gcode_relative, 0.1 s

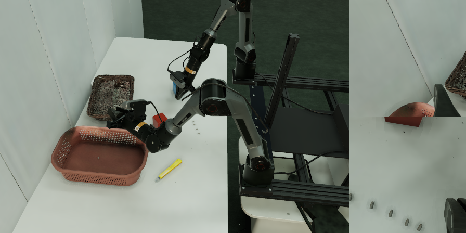R 294 -118 69, 36 22 -91, 70 -71 11, 3. L 499 174 225, 78 -62 -4, -59 -71 -38, 30. Camera 215 966 968, 6 -73 -69, -100 -9 1

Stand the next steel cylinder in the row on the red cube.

T1 G91 G1 X2.6 Y4.1 Z1.6 A1.2 B-1.2 C1.0 S0.8
T2 G91 G1 X-8.7 Y-5.8 Z-0.9 A-0.7 B1.3 C0.4 S30.2
